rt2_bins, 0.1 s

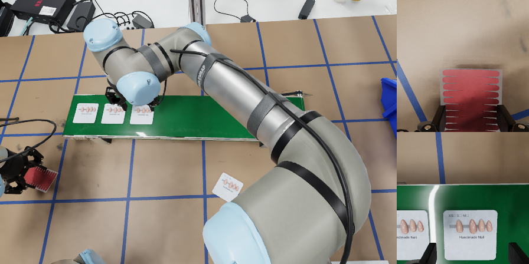R 574 193 111, 0 0 -100, -7 -100 0, 83. L 384 525 39, 0 -1 -100, 93 -37 0, 59. Camera 173 -22 811, 41 4 -91, -2 -100 -5

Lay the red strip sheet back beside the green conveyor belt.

0 128 128 128 128 128 128 14 128 128 122 128 128 128 112
